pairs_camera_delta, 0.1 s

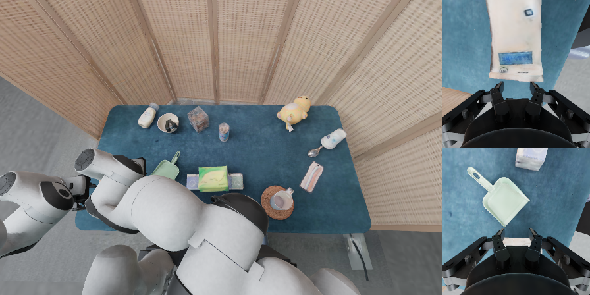R -358 152 785, 10 36 93, 21 90 -38, 58. L -567 208 748, 1 34 94, 22 92 -34, 62. Camera 869, -1 -39 -92

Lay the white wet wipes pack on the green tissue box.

R: position x=+20 y=+7 z=-30 rotation rx=-1.4 ry=-4.4 rz=+2.4 | L: position x=+60 y=-3 z=-9 rotation rx=-2.5 ry=+0.9 rz=+1.0
